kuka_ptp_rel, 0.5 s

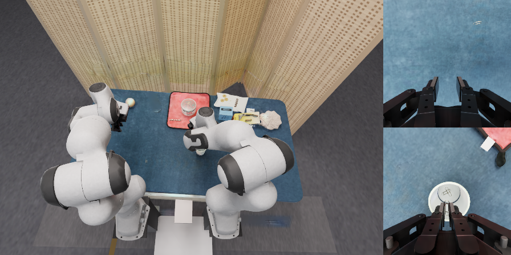R joints 13 -12 6 -162 3 150 -62, 343 -131 124, -1 0 -100, 56 -83 -1, 7. L joints 22 -22 -11 -151 -6 129 64, 393 325 232, 0 -1 -100, -100 6 0, 28. Camera -196 -44 1231, 51 -2 -86, -1 -100 2

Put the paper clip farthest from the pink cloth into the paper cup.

R: PTP_REL {A1 -0.67, A2 6.88, A3 -0.07, A4 -0.05, A5 -1.02, A6 6.99, A7 0.17}
R: GRIP(0.0)
L: GRIP(28.3)
